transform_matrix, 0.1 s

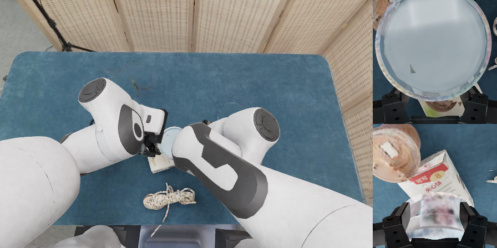R 334 -25 149, 7 42 -91, -99 11 -2, 56. L 345 79 128, -5 -35 -93, -100 10 1, 56. Camera 147 -14 850, 35 2 -94, 9 -100 1
right matrix: -0.093 -0.993 0.070 0.334 -0.902 0.114 0.416 -0.025 -0.421 -0.024 -0.907 0.149; gripper: 0.056
left matrix: -0.087 -0.995 -0.048 0.345 -0.930 0.098 -0.353 0.079 0.356 0.014 -0.934 0.128; gripper: 0.056

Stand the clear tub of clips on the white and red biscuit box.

right matrix: -0.097 -0.994 0.048 0.327 -0.899 0.108 0.425 0.025 -0.428 -0.001 -0.904 0.135
left matrix: -0.103 -0.993 -0.050 0.334 -0.912 0.114 -0.395 0.091 0.398 0.005 -0.918 0.124
